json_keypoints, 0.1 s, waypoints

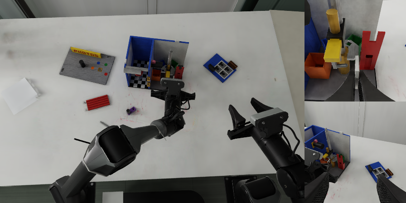R 222 -230 305, 89 26 -38, 28 -96 0, 62. L 403 -62 77, 87 -10 -48, -11 -99 0, 3. Camera 4 38 957, 35 -2 -94, -3 -100 1
{"right": {"points": [115.7, -262.0, 349.9, 210.6, -190.9, 305.0, 233.9, -269.5, 304.6]}, "left": {"points": [298.1, -50.4, 134.8, 401.5, -73.7, 77.3, 404.1, -50.5, 77.3]}}

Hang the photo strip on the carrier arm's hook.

{"right": {"points": [115.8, -261.6, 349.6, 211.0, -190.6, 304.9, 234.2, -269.7, 304.6]}, "left": {"points": [300.0, -44.7, 135.1, 403.1, -67.5, 77.2, 405.4, -47.7, 77.0]}}
